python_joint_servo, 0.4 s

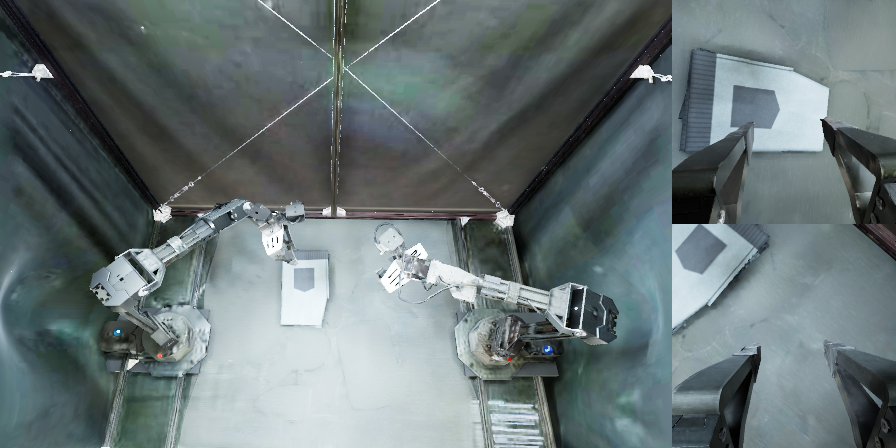R joints -22 -18 31 -18 45 35, 172 -140 195, 39 41 -82, 70 -72 -2, 46. L joints 47 2 13 -37 66 42, 210 115 183, -24 -54 -80, -90 -17 39, 52. Camera -225 13 1247, 45 -1 -89, 1 -100 2
right.servo_j([-0.383, -0.309, 0.543, -0.310, 0.782, 0.603])
right.gripper.move(0.046)
left.servo_j([0.829, 0.038, 0.223, -0.654, 1.160, 0.733])
left.gripper.move(0.052)

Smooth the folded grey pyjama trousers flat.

right.gripper.move(0.047)
left.servo_j([0.776, -0.279, 0.518, -0.526, 0.979, 0.593])
